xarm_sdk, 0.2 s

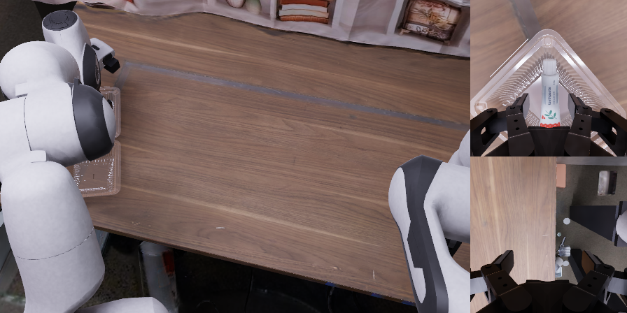R 330 -260 307, -2 0 -100, -100 2 2, 85. L 583 519 36, 0 -1 -100, -41 -91 1, 50. Camera -128 -7 1252, 48 11 -87, 23 -97 0
right.set_servo_cartesian([329.6, -259.6, 306.9, 178.7, -0.1, -91.0])
right.set_gripper_position(849)
left.set_servo_cartesian([582.9, 519.3, 36.3, 179.6, -0.1, -23.9])
left.set_gripper_position(498)

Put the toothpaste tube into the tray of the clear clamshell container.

left.set_servo_cartesian([582.0, 518.8, 73.5, 179.3, -0.2, -24.0])
left.set_gripper_position(497)
